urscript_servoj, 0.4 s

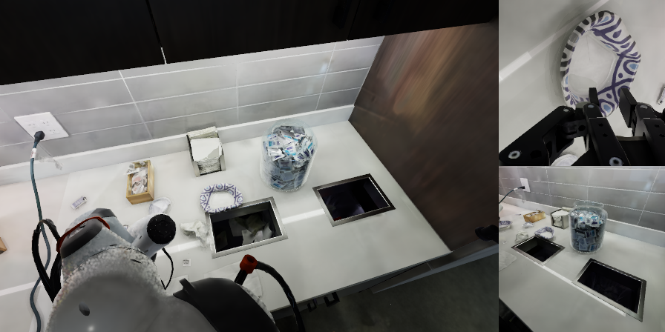R joints 29 8 7 -135 89 165 -24, 485 341 91, 29 56 -77, 33 70 63, 27. Camera 143 -2 855, 60 -13 -79, -20 -98 0
servoj([0.5009, 0.1458, 0.1278, -2.3500, 1.5609, 2.8800, -0.4259])
rq_move(178)

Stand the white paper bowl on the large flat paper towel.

servoj([0.4976, 0.0956, 0.1317, -2.4141, 1.8780, 2.9049, -0.6306])
rq_move(176)
